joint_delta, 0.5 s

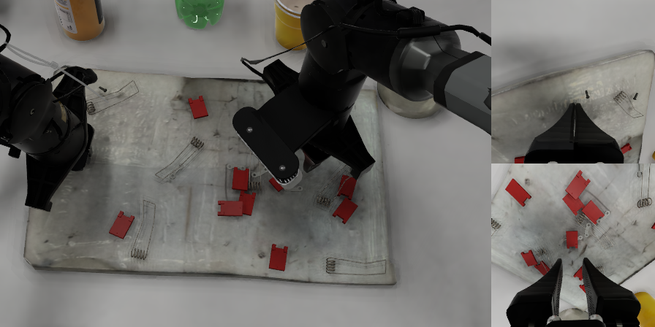R joints 30 118 -82 1 58 -98, 337 -103 58, -1 3 -100, 79 62 1, 24. L joints -26 108 -57 4 26 -105, 341 142 27, 25 -12 -96, 94 -22 27, 0. Camera -3 4 710, 44 -6 -89, 0 -100 7

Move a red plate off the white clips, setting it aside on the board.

R520499513502482508501 L503510511499502504500
